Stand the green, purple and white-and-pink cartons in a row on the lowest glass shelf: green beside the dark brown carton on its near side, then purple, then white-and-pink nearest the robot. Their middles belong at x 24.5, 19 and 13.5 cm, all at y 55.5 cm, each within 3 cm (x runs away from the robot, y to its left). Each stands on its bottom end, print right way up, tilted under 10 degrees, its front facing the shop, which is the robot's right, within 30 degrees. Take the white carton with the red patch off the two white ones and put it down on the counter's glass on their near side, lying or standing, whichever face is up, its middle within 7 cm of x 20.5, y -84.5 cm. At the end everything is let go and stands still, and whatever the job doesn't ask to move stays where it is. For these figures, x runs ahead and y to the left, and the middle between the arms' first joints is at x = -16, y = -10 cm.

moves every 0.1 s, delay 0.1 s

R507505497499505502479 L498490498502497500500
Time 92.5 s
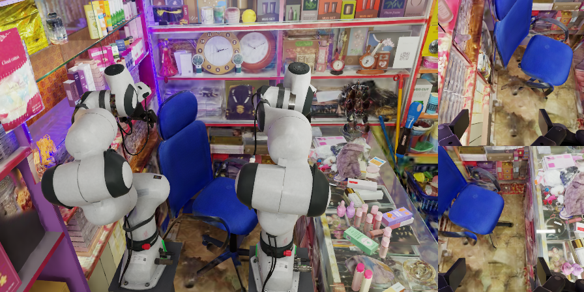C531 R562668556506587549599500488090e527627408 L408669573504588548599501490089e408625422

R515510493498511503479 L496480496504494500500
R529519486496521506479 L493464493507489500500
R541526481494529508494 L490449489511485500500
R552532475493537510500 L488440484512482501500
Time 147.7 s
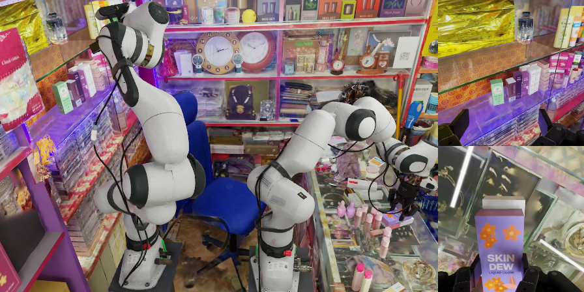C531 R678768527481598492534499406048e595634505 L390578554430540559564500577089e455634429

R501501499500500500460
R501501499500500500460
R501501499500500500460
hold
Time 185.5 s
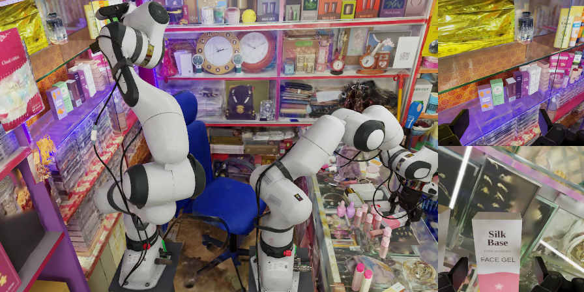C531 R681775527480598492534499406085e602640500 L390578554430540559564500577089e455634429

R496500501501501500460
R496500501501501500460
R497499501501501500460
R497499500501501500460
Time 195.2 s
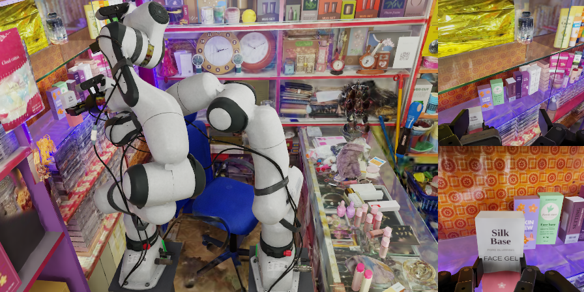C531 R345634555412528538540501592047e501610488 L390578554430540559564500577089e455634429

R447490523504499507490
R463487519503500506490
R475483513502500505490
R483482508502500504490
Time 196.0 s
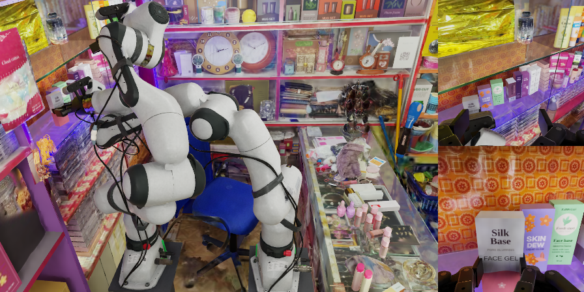C531 R331635560410523538539500592047e489619493 L390578554430540559564500577089e455634429

R491488505
R491488505
R491488505
R491488505
R491488505
R491488505
R492488504
R494489503
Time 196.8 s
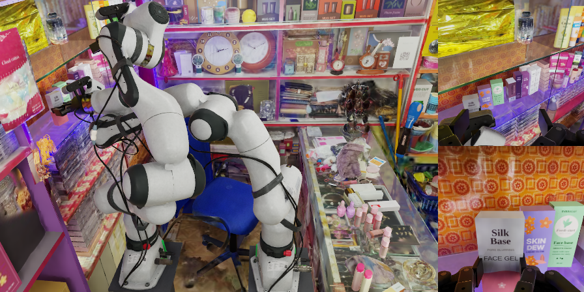C531 R330634561410523538539501592047e488620493 L390578554430540559564500577089e455634429

R496490502
R497491501
R498491500
R498491500
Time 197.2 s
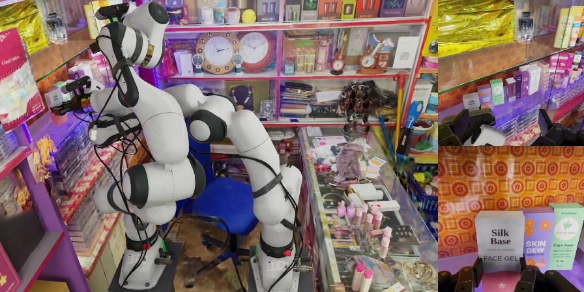C531 R329634561410522538539501592047e487621494 L390578554430540559564500577089e455634429

R498491500
R498491500
R498491500
R498491500
R498493500
R499495500
R499498499
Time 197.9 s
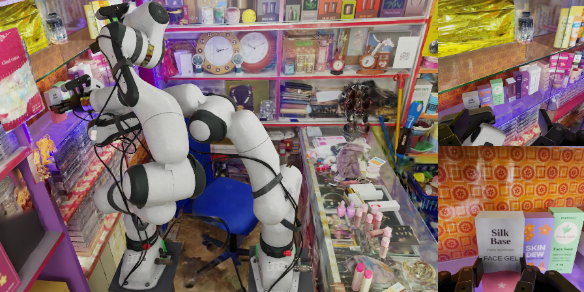C531 R329632561410521538539501592047e487621494 L390578554430540559564500577089e455634429

hold
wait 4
R493501502
R486502505500499500490
R480505507
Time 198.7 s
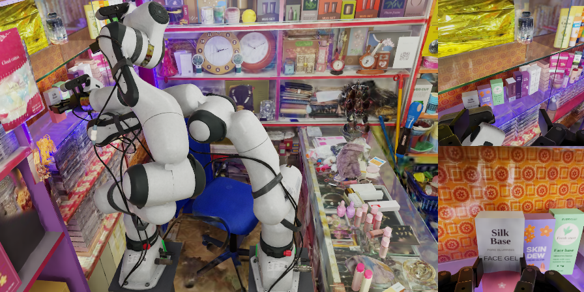C531 R328632561410521538539501592047e487622494 L390578554430540559564500577089e455634429

R477508509
R481511509
R486513507
R491511504
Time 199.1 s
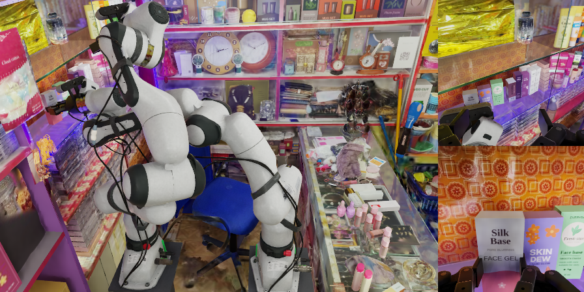C531 R323635563410522537538502592047e483626496 L390578554430540559564500577089e455634429

R495508501
R498505500
R499505499
R499505499
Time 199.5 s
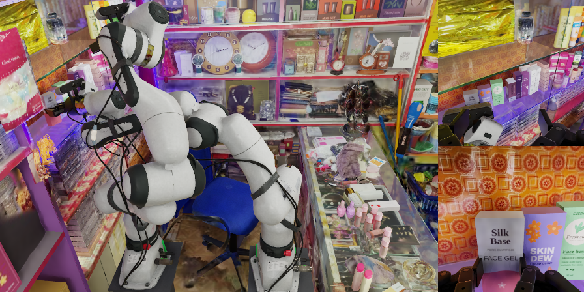C531 R322636564410521537538502592047e481629497 L390578554430540559564500577089e455634429

R500505499
R500505499
R500505499
R500505499
R500505499
R500505500
R500505500
R500505500
R500504500
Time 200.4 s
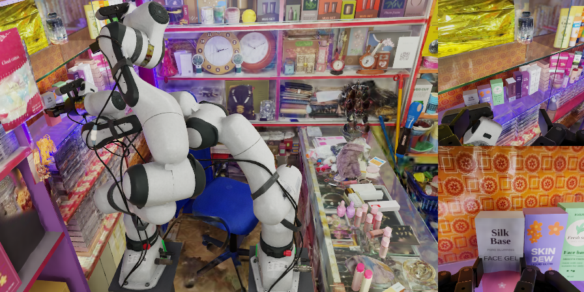C531 R322637564409521537538501592047e481629497 L390578554430540559564500577089e455634429

R500504500
R500504500
R500504500501499499530
R500504500501499499530
R501504501500499500530
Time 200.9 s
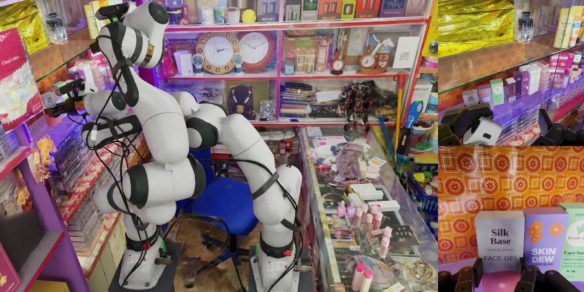C531 R321637563409521537538500593050e481629497 L390578554430540559564500577089e455634429

R501503501500500500523
R502499502500500500510
R503495503
R503493502
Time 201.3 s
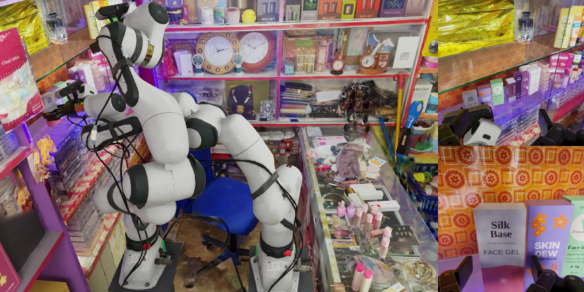C531 R321639563409522536537501593076e480630497 L390578554430540559564500577089e455634429

R503493502
R503493502
R503493502
R503493502
R503493502
R509493500
R514494497
R525493491
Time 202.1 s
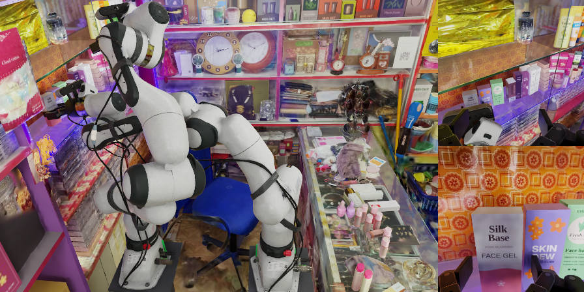C531 R321638564409520537538500593076e481629498 L390578554430540559564500577089e455634429

R536494485
R543496481
R548497478499500497500
R545500480499500496500
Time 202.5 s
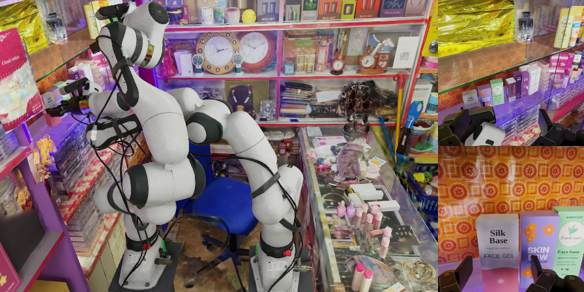C531 R327634562409518537538501593076e485624497 L390578554430540559564500577089e455634429

R540503483499500496500
R530505488499500497500
R522507492
R516508495
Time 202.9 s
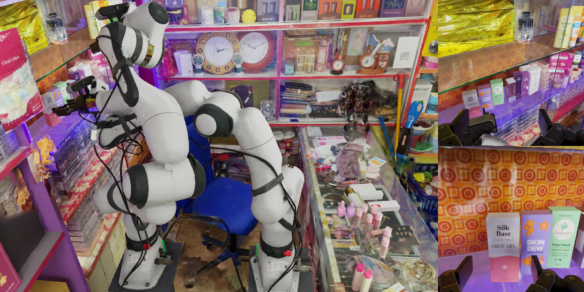C531 R335632558409519536537500593076e492617494 L390578554430540559564500577089e455634429

R512507497
R510506497
R510504498
R510503498
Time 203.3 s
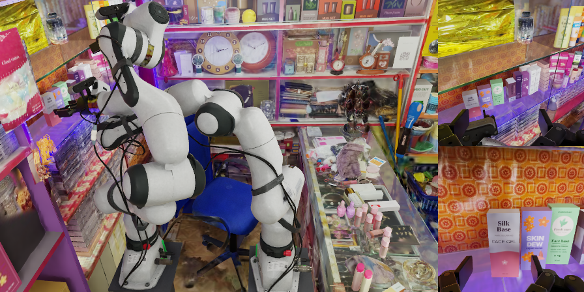C531 R336633558409519536537500593076e493616494 L390578554430540559564500577089e455634429

R510503498
R510503498
R509503497
R509503497
R507502498
R505501499
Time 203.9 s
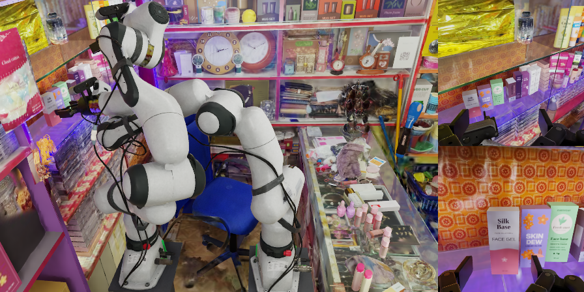C531 R337634557409520536537500593076e494615494 L390578554430540559564500577089e455634429

R504501500
R503501500
R503501499
R503501499
R503501499
R503501499
R503500499
R503500499
R503500499
R503500500
R502501500
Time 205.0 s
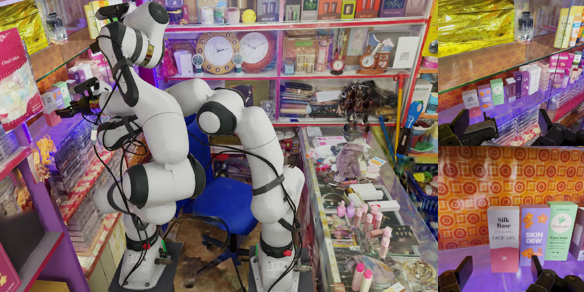C531 R337634557409520536537499593076e495615493 L390578554430540559564500577089e455634429

R502501500
R502500500
hold
hold
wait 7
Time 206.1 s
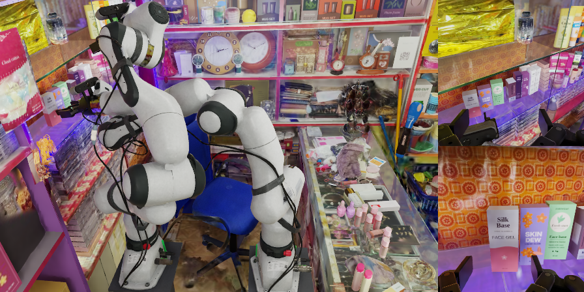C531 R338634557409520536537500593076e495615493 L390578554430540559564500577089e455634429

hold
hold
hold
hold
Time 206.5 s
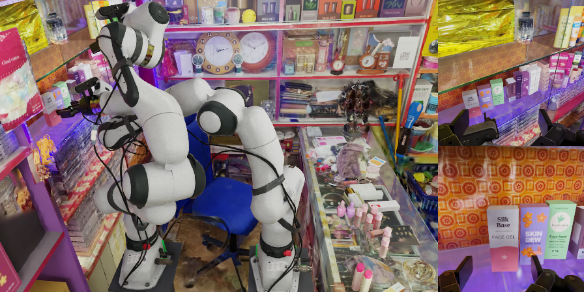C531 R338634557409521536537500593076e495614493 L390578554430540559564500577089e455634429

hold
hold
hold
hold
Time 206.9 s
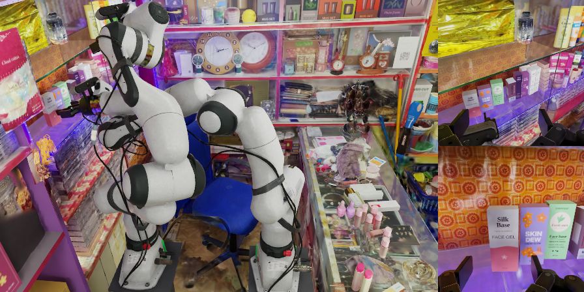C531 R338634557409521536537500593076e495614493 L390578554430540559564500577089e455634429

hold
hold
hold
hold
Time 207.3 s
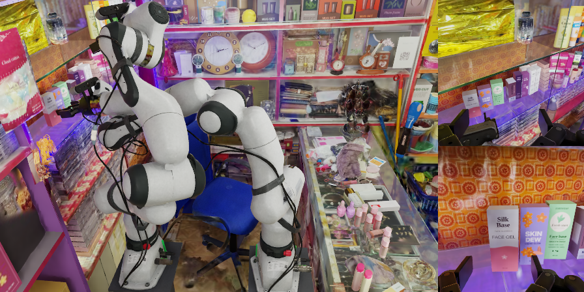C531 R338634557409521536537500593076e495614493 L390578554430540559564500577089e455634429

done
